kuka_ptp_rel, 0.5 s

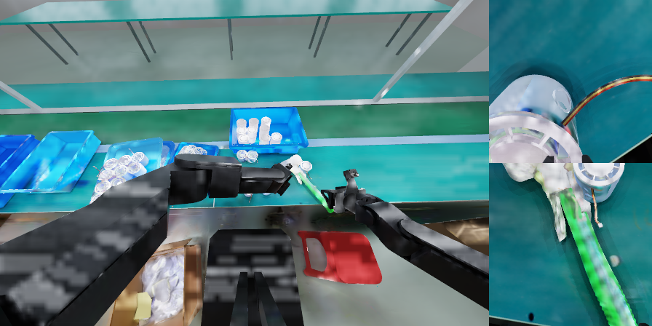R joints 19 55 31 -119 -45 -32 27, 380 -298 183, 63 12 -77, 17 -98 -1, 58. L joints 44 4 -100 67 62 38 -65, 433 -101 72, 2 2 -100, -69 -73 -3, 12. Torso joints 0. Base. Camera 215 24 692, 50 1 -87, -1 -100 -1

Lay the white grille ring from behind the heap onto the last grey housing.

R: GRIP(58.4)
L: PTP_REL {A1 -0.18, A2 0.00, A3 0.00, A4 -0.15, A5 0.00, A6 0.00, A7 0.00}
L: GRIP(25.3)
